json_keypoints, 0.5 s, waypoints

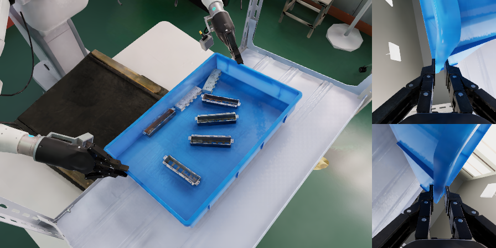R 710 -334 420, 86 47 -18, -16 59 79, 14. L 721 212 409, 81 -58 6, 22 21 -95, 13. Camera 1007 -420 1207, -30 36 -89, 75 66 1
{"right": {"points": [606.2, -390.8, 442.2, 712.3, -343.9, 406.8, 706.8, -323.7, 433.7]}, "left": {"points": [623.7, 281.7, 401.8, 724.6, 215.4, 393.1, 717.6, 208.6, 424.2]}}

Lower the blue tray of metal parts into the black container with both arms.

{"right": {"points": [419.0, -447.8, 397.7, 530.2, -406.5, 376.6, 527.1, -394.8, 392.6]}, "left": {"points": [504.5, 218.0, 376.4, 596.8, 140.7, 378.8, 590.7, 136.7, 397.5]}}
